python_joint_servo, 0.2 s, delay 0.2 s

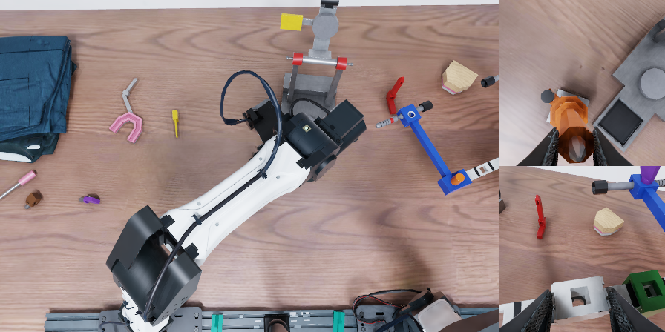R joints -56 70 49 -31 -52 -51, 272 -413 210, 87 13 -48, 20 -97 9, 36. L joints -51 108 94 -69 -28 -82, 310 11 164, 44 22 -87, 55 -83 7, 21. Camera 22 55 891, 33 0 -94, -1 -100 0
right.servo_j([-0.969, 1.222, 0.860, -0.548, -0.913, -0.899])
right.gripper.move(0.036)
left.servo_j([-0.887, 1.882, 1.649, -1.201, -0.495, -1.435])
left.gripper.move(0.021)

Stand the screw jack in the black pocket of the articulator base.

right.gripper.move(0.000)
left.servo_j([-0.886, 1.903, 1.745, -1.274, -0.492, -1.430])
left.gripper.move(0.012)
